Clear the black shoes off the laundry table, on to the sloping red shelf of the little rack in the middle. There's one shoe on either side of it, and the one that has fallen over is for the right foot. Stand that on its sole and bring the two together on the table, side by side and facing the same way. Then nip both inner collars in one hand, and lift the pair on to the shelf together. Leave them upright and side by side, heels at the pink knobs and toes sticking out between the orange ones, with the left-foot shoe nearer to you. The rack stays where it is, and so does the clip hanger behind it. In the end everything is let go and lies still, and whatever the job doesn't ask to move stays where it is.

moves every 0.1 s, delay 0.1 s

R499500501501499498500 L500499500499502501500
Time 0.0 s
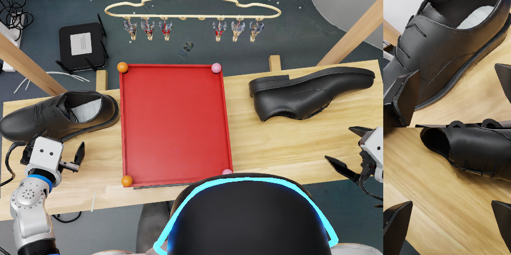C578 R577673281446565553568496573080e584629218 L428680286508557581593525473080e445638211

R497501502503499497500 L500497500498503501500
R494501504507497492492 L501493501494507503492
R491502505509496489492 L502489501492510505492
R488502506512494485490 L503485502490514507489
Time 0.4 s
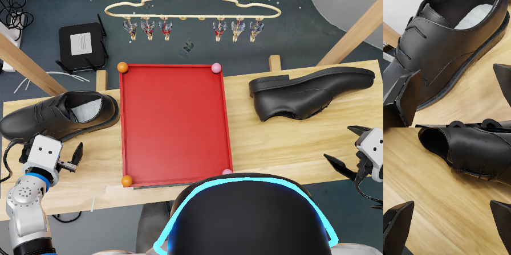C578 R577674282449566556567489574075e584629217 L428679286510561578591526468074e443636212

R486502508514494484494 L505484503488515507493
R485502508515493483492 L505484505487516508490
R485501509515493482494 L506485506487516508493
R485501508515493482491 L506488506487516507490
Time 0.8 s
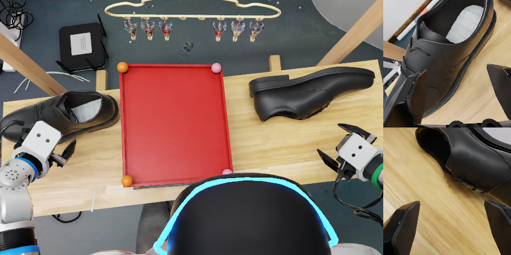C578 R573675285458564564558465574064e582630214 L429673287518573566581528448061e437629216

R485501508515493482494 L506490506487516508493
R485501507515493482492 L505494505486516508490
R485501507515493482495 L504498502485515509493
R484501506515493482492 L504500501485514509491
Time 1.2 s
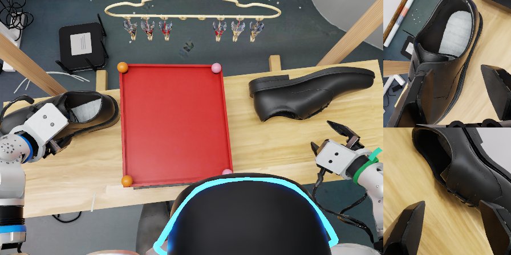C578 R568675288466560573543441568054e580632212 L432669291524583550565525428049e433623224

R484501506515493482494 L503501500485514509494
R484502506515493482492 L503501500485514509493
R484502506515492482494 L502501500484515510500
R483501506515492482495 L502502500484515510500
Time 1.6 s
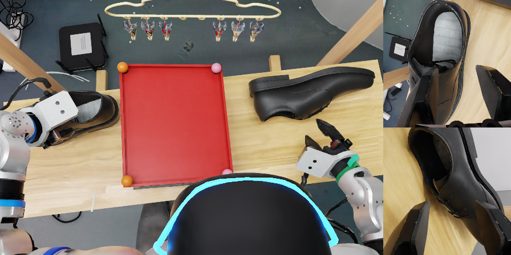C578 R564675290473552581524422558044e577634210 L435668292524592532548517414039e432620234

R482500506515492482500 L502503499484514511500
R482500505515493482500 L502505498485512510500
R483500504514493483500 L502506498487511508500
R486500503510495488500 L499504499491507506500
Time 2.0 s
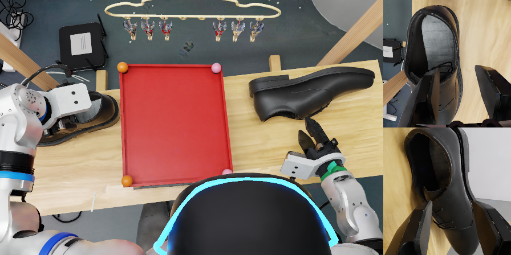C578 R560675292476542588502410543041e574637210 L437668293518598512531506405038e434619243

R489501503507496491500 L497503499495504504500e502493509
R490501504507497493500 L498501501497502503500e500491506
R490502504507497492500 L500501501
R491502503505497494500 L500501501499501500500
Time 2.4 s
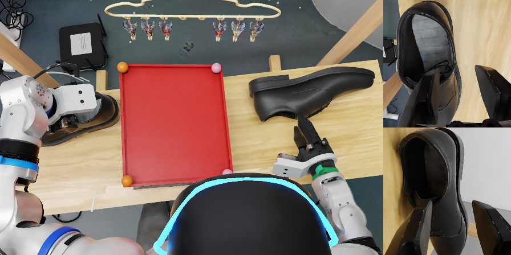C578 R557675294476535591490406534041e572639211 L437670293514599503525500403038e435618246

R491502503504497495500 L498499502
R491502504504497496500 L498497503
R493502503503498497500 L499496504
R494501501 L500496504
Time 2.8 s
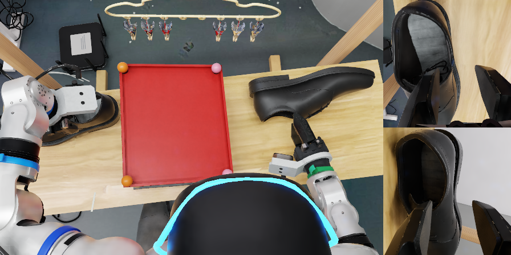C578 R555676295476532592483406528041e571640212 L437670292514599502524499403038e435617247

R495500499 L500497503
R495500499 L499498502
R494500499
R494500499
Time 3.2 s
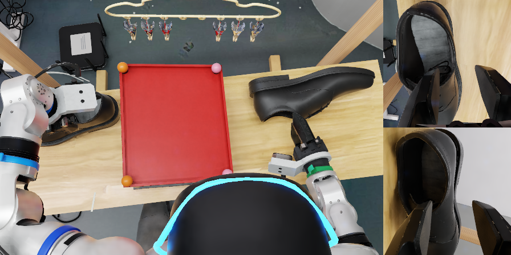C578 R555676296476531592481406527041e571640212 L437670293514599503524500403038e436617247

R496500500
R497499500
hold
hold
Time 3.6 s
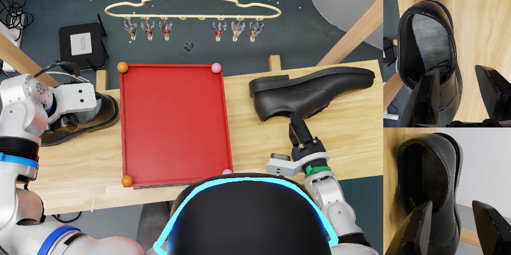C578 R554676295476531592482406527041e571640212 L437670293514599503524500403038e436617247

hold
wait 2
R499502507 L501506500
R498505515 L502511500
R496509524498500500500 L504522500
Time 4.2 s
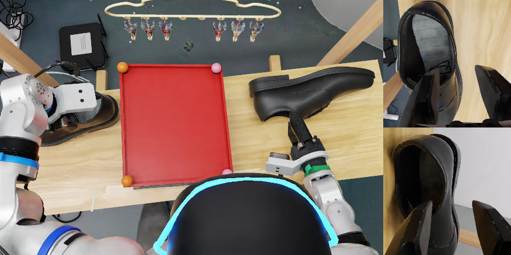C578 R553676297475530592482405526041e571641214 L437670293514599503524500403038e436618247

R496513528 L505530500
R496513525 L504533499
R497513519 L502532499
R499509509 L501526498
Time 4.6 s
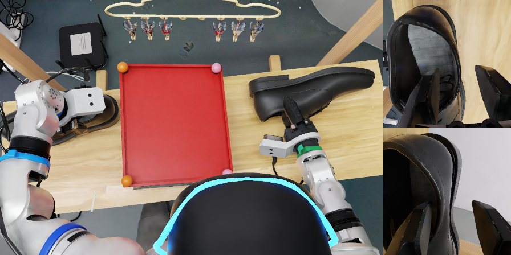C578 R551678306475531592482405527041e569644222 L439679294515599504524500403038e438622249

R500505504 L501521498
R501502501499500500460 L500512498499500502461
R500500501500500500460 L500507497499500502461
R500499501500500500474 L500503498499500501476
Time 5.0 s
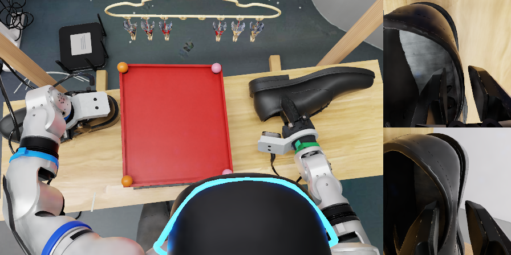C578 R551680308475531592482405527019e568645224 L440685294514599503525500403015e440624250

R501503500498500500488 L500503499500501501493
R503507497497501499492 L500503499500501501495
R503507497497501499492 L501502499
R503506497498501499493 L500502499
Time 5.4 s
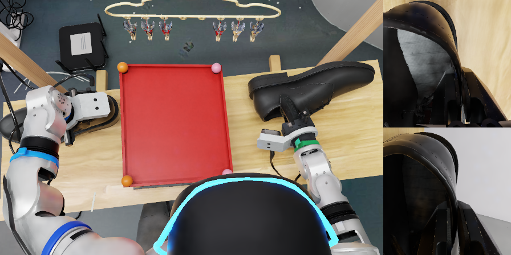C578 R550678309475529592482405525008e568645225 L440685294514599503525500403004e440624250

R502502496 L500500499
R501498495 L499497499
R501491492497497500493 L497489500
R501486490496494500493 L495481500
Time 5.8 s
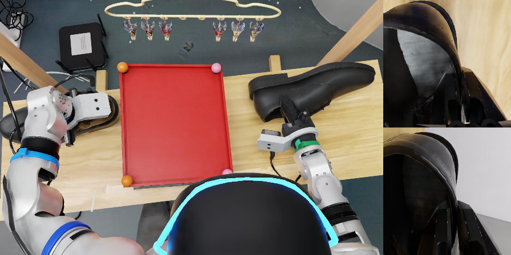C578 R550678308475530592482405526008e569644224 L440685294513599503524500403004e439624249

R500482489495488499493 L493469503502500499496
R498478491496484499493 L492461508504501499496
R497478492496479499493 L493455512506501499496
R495479493497478500494 L494453514507501498496e491473499
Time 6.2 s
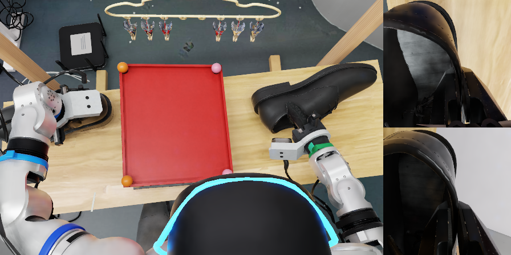C578 R553675303464541584473409533007e576639222 L437676293512599503523500403004e437620248

R495482498500485502494 L496466511506500498496e494479499
R495482501500486502494 L497467509506499499496
R497480503500483501494 L500467507505500498496
R497480504502486501494 L497469508505499499496
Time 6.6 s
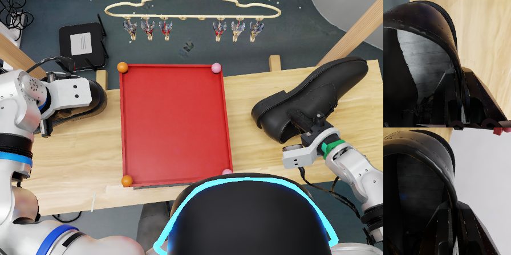C578 R553674299450550570463414535006e582633225 L435665296513599508523505403004e435614248

R497481505501487501494 L500465511507499499496
R495480505501484501495 L502461510507500499496
R497481505498480498495 L505452512510501500496
R498483505497480498495 L510452511510501499496e497477496
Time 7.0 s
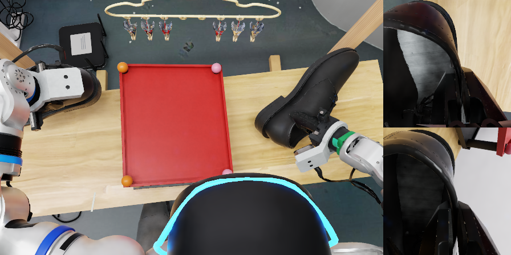C578 R554674297441559555451419533006e586627232 L435655298513598513523510403004e434609247

R498485504496481497495 L519456507509503499496e498478496
R499487502496481495495 L524462503508504500496
R500489502496481493495 L532473498506506500496
R500489502496482492495 L536475497506506501496
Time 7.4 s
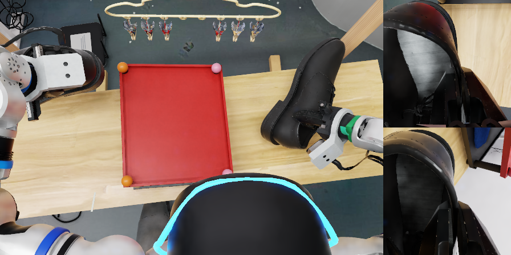C578 R554673295436569534436428527006e587622242 L441642301513597521518519403004e434603246

R500490502497482492495 L539478496506507501496
R502491501497483490495 L540480496506507502496
R500491503499489495495 L526486498505505501496e503490504
R499491503500489495495 L527489497504505501496e504489506
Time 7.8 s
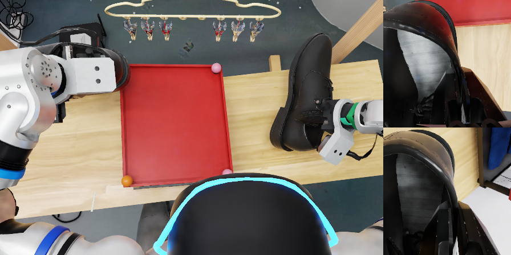C578 R557673293443581514421441517006e585619250 L455637299514596524509523403004e434601247

R498492504500487493495 L529492494502505501496
R496489507502490495495 L526496494501505501496
R497491505502489494495 L527495494502505501496
R499493503502487492495 L528493495504505502496
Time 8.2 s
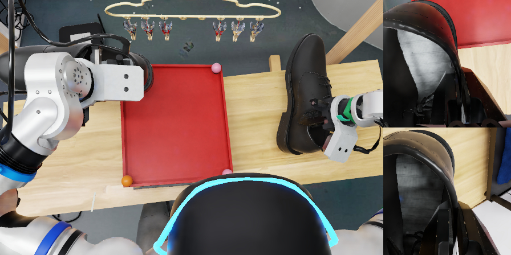C578 R558674292451587504413451509006e583617254 L464636296514596523502523403004e436599250

R497492506503489495495 L526492497504506501496
R497493505503489494495e499487508 L522493497503505501496e508488509
R498495502503487491495e499486507 L521493498503503501496e509486510
R500497500502484488495 L523494496502505501496
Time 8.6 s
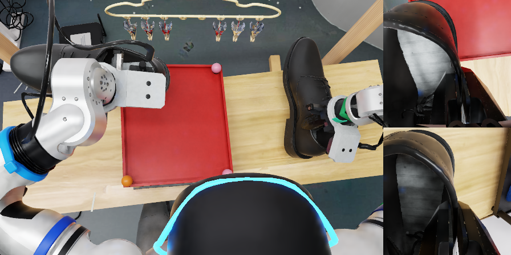C578 R561675290463593496407463497006e582616256 L472634295513596525495526403004e438598254

R498500497500484489495 L516500495500503500496
R502502498499484488495 L507497500
R505503498498484487495 L504494503
R504505500497485488495 L503493504e501490499
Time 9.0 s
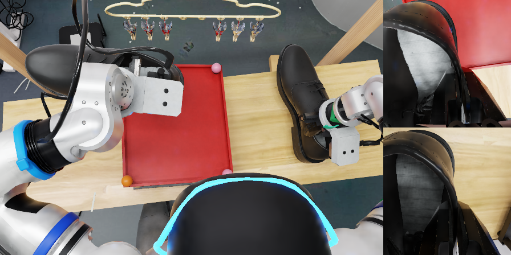C578 R563677286481597487404479479006e580614259 L477635293513597522491524403004e440596257

R505508500497486488495e489495514 L502493504e501489498
R503509503499489491495e491494512 L501495503
R502509504500492494495 L501498502
R498507505501496499495 L501495504
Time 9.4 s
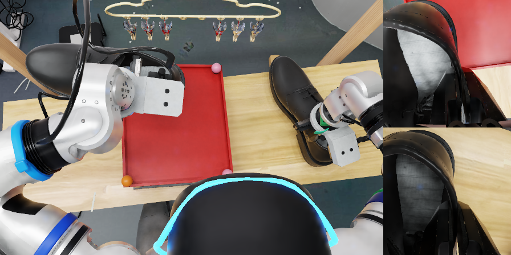C578 R566682284499598480407492465006e577614262 L478634293514596523490524404004e440594256

R496504507 L501494504
R495501507502500502514 L501496503
R495499507502500502500 L501498501
R494498507502500503511 Le501492498
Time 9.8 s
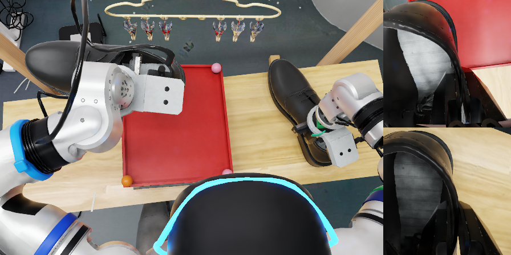C578 R566684283502598479408494462013e576615263 L478633294514596525491526404004e440594256

R495497506502500503500 Le501492498
R494493507502500503512e500490504 L499502499
R495490506502500502512e500487504 L499505498
R498478502501501502510
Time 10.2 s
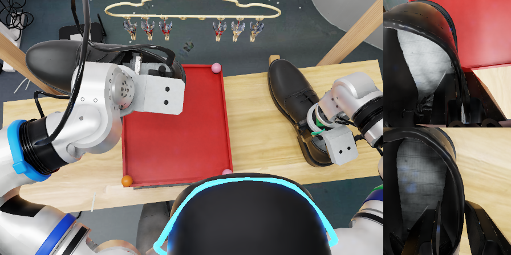C578 R566683285502598482408495461027e576613263 L478633294514596525491526404004e441592256

R498469499501501503500
R508466504505501506500
R512471507509501509500
R512481509509500507500
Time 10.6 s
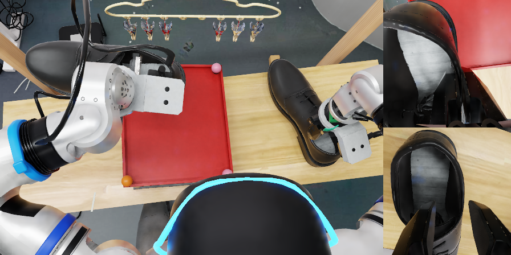C578 R569674286499599485407493464033e580607261 L478633294514596525491526404004e441592256

R511489510510499507500
R511494511509499507500
R516494511510500507500
R513495510509500506500
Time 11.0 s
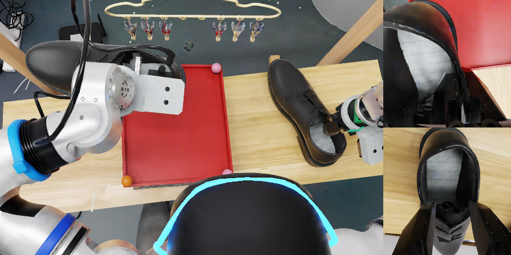C578 R574670288491599494407490463033e584603256 L478633294514596525491526404004e441592256

R511496507507500505500
R506496506505500503500e501492497 Le501495499
R505496506504499503500e500492499 Le501494499
R506497504503500503500
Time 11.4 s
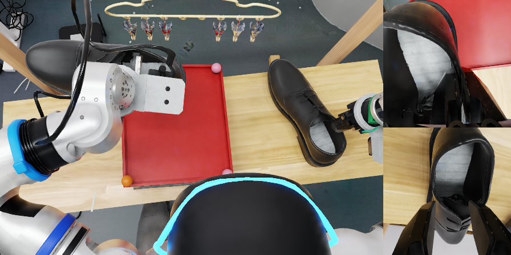C578 R578669290487599501408488462033e586601253 L478633294514596526491527404004e441591256

R507499502503501504500 L498502499
R509497505504500503500
R508497504503500502500
R505497504
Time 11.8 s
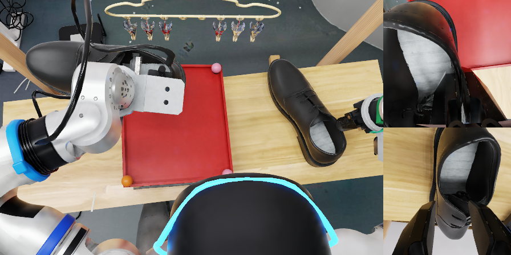C578 R580669291483598504409486462033e586599252 L478633294514596525491526404004e441591255

R503498502
R502498502
R501498502
R501498501
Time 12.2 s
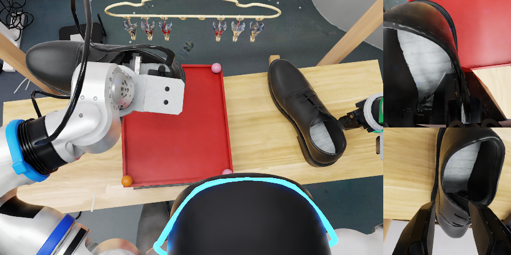C578 R581669291483598505409486462033e586599252 L478633294514596525491526404003e441590255

R500498501
R500498501
hold
hold
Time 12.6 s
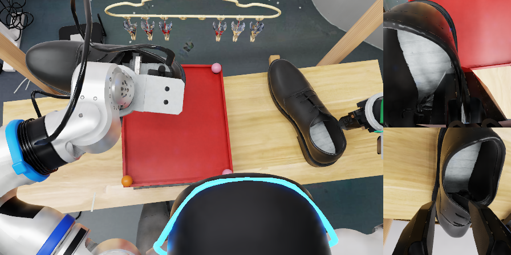C578 R581669291483598505409486462033e586599252 L478633294514596525491527404003e441590256

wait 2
L505500498499502500496
L511499495499503500497
L523497489499507499497
L533496483500511497496
L528496486500510497497
L527494484500510496497
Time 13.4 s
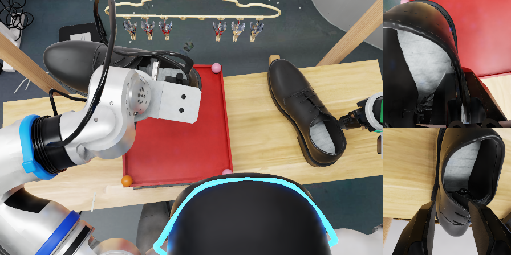C578 R581669291482598505409486462033e586599252 L486632291518596523483526405003e444590259

L529493482499511496497
L533492480499513496497
L534493477498515495497
L533493476498516493497
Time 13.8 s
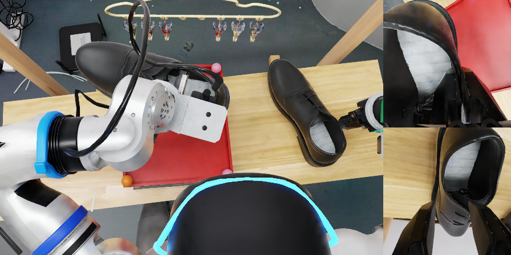C578 R581669291482598505409486462033e586599252 L496630285525595519472526408003e447589262

L525496480498514494497
L523498481497515494497
L524499480496518494497
L530499477494523493497
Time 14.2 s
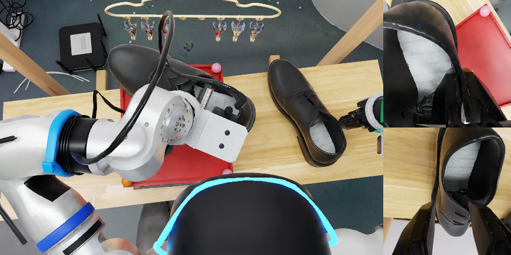C578 R581669291482598505409486462033e586599252 L505629279535593512459526413003e451590265

L531499479493523494497
L535501483492522495497
L538503487492522495497
L538510490492522498497
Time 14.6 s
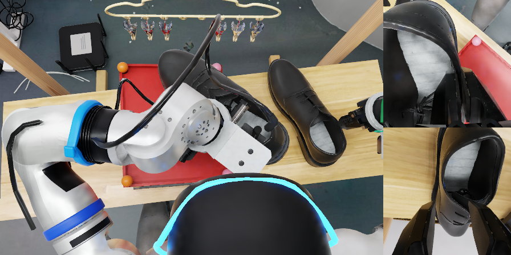C578 R581669291482598505409486462033e586599252 L517629272542590494438524425003e457593269

L537516492493521500497
L525513495496515501497
L519520497497513503497
L517527497498513504497
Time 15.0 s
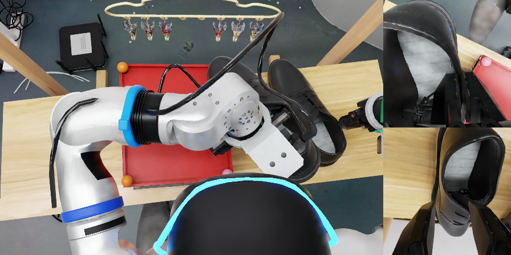C578 R581669291482598505409486462033e586599252 L529633270540589478423519439003e468597274

L518528494497514504497
L513530496499511506497
L511534498501509508497
L511537496501509508497
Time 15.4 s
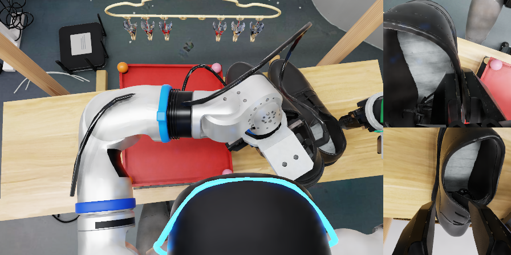C578 R581669291482598505409486462033e586599252 L535643269532591472415514449003e476601275

L510538499503506510497
L509539502505502510497
L507535502506501510497
L507536504507497511497
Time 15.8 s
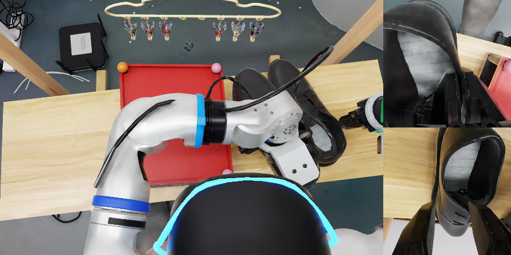C578 R581669291482598505409486462033e586599252 L539656270520595475411506455003e486606274

L508537506509495512497
L506529505507495509497
L503528506506494508497
L502527506506494508497
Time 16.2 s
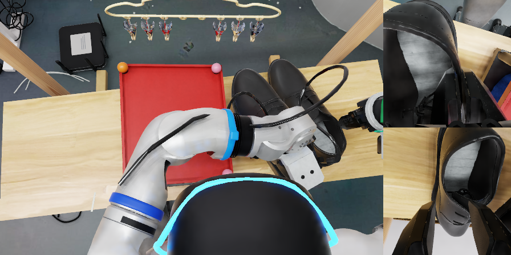C578 R581669291482598505409486462033e586599252 L542667272510598484413501451003e495610271

L503524502505496507497
L500520502504498505497
L498518503502499504497
L499518500501500503497
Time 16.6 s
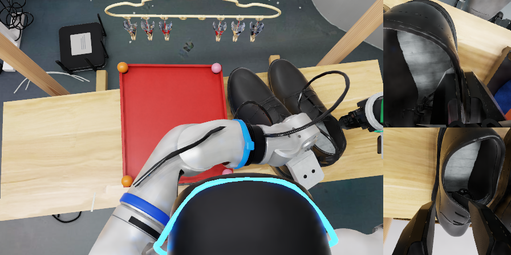C578 R581669291482598505409486462033e586599252 L543674274504599490416499446003e500614267

L500513498
L499510497
L498510496
L498511495
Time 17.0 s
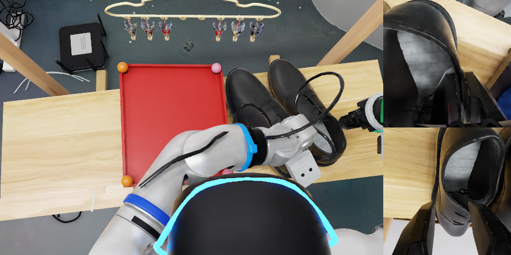C578 R581669291482598505409486462033e586599252 L543678275504600492416498445003e502616266

L499510495
L499509496
L499509495
L499507495
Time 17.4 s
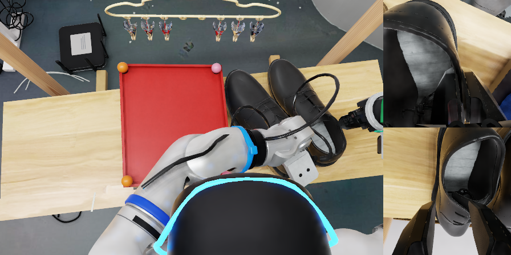C578 R581669291482598505409486462033e586599252 L543681275504600492416498445003e502618265

L499505494
L499503495
L499503494
L499502494
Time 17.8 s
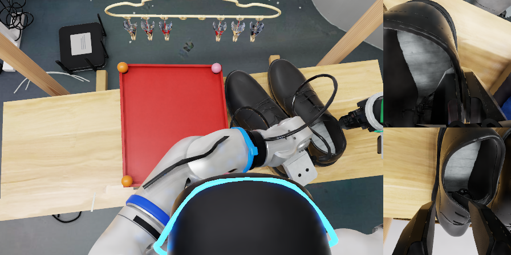C578 R581669291482598505409486462033e586599252 L543682275504600492416499445003e502619264

L499502494
L499502494
L499501496
L500501497
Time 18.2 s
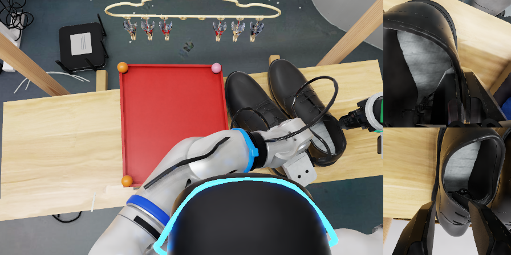C578 R581669291482598505409486462033e586599252 L543683274503600492416498446003e503619264

hold
hold
hold
hold
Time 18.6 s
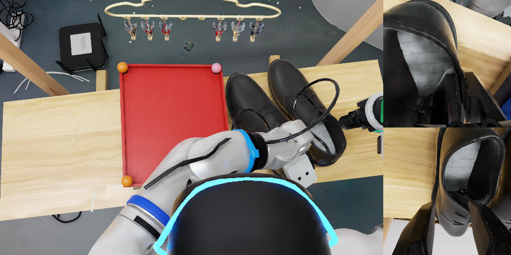C578 R581669291482598505409486462033e586599252 L543683273502600491415497447003e503619264

hold
L500501500
L499503500500500501514
L500504500
L500503500500500500508
L499503500
